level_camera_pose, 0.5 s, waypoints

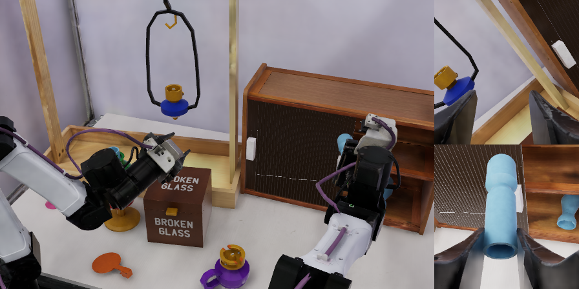R 273 606 838, 13 5 99, 98 15 -14, 27. L -87 610 916, 68 -29 68, 68 59 -43, 45. Camera 884, 0 55 83, 100 0 0
R568651460513505599598515486027 L478652479568471568568559457045

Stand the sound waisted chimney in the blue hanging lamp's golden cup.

R520648471492562578586543474014 L478653479568471568568559457045
